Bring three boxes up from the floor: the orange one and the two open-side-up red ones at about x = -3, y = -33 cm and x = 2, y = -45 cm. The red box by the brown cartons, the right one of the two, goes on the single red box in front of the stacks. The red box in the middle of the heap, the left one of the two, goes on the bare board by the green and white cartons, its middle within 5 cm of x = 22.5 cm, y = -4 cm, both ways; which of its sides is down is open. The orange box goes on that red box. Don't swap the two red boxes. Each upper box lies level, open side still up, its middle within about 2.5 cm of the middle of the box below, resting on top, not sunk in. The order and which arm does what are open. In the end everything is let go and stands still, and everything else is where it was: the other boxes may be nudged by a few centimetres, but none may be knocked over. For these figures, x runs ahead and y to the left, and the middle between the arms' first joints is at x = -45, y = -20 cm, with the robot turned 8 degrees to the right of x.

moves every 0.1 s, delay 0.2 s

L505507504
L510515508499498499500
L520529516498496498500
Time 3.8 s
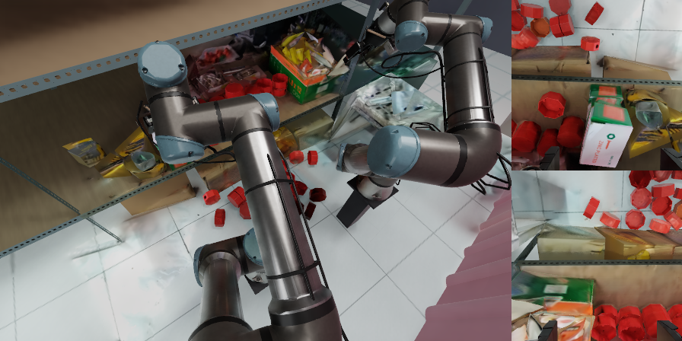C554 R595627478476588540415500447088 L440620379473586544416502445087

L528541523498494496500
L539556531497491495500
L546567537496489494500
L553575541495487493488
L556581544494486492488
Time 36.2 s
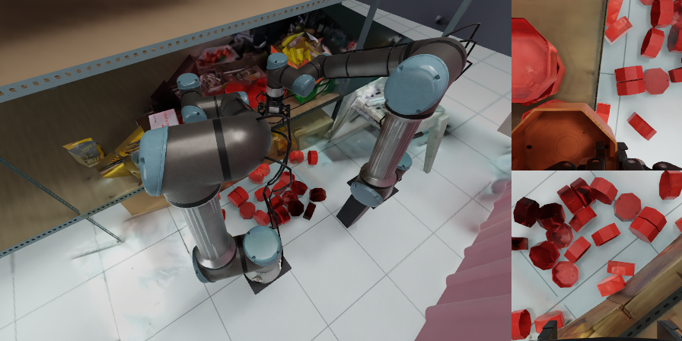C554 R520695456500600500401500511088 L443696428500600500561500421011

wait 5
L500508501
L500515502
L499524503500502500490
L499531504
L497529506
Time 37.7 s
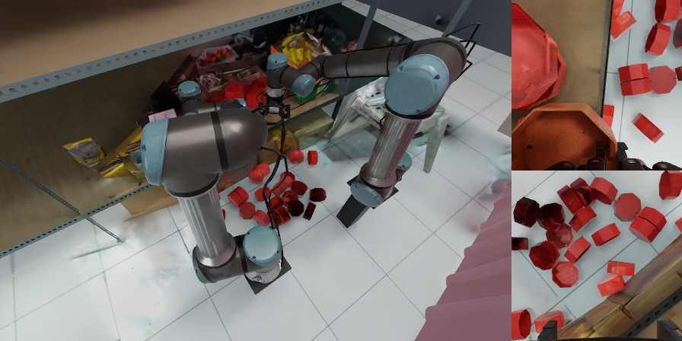C554 R520695456500600500401500511088 L441706430500600500560500420011

L496507505500501500518
L497506503500501500518
L498503502500501500518
L499502502500500500518
L499491501500500500511
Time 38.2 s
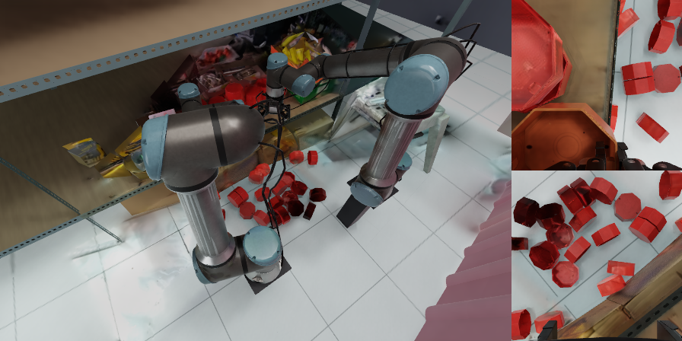C554 R520695456500600500401500511088 L439708431500600500559500419019

L500482501
L505467494501500501500
L510455488502500502500
L524457469508500507540
L537462452514500512540
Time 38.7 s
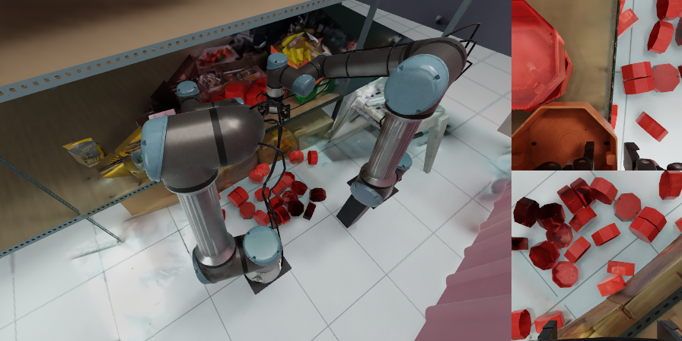C554 R520695456500600500401500511088 L439704431500600500559500419029

L543474443517500515540
L545482439519500516540
L539489447517500514540
L532493455514500511529
L522496469509500508517
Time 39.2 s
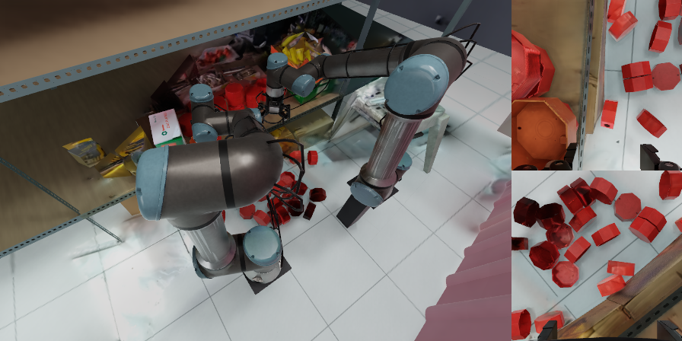C554 R520695456500600500401500511088 L451694417487598514557519420070

L514498480506500505517
L507499489503500503506
L504500495
L502500498
hold
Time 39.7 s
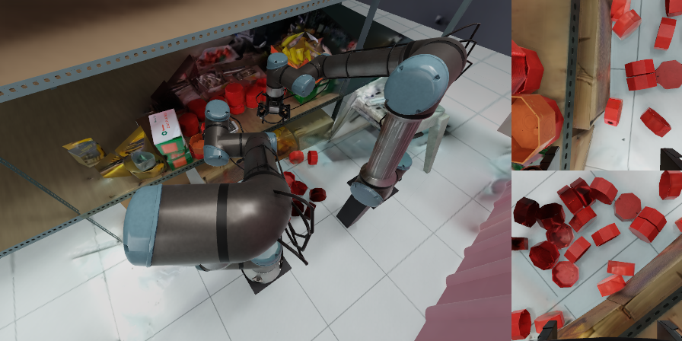C554 R520695456500600500401500511088 L456694409481596522556529422087

hold
hold
hold
hold
hold
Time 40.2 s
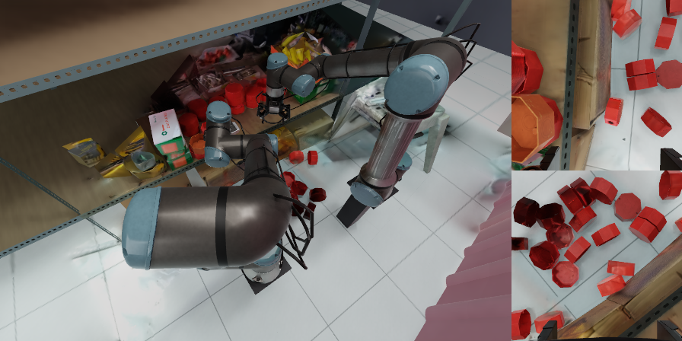C554 R520695456500600500401500511088 L456694409480595522556530422087

hold
hold
hold
hold
hold
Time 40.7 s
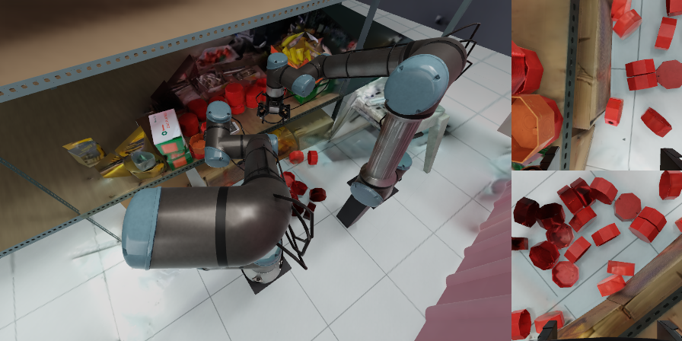C554 R520695456500600500401500511088 L456694409480595522556530422087

hold
hold
hold
hold
hold
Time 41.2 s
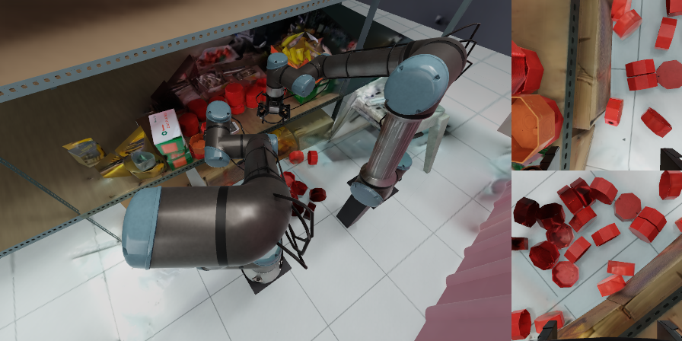C554 R520695456500600500401500511088 L456694409481596522556529422087

done
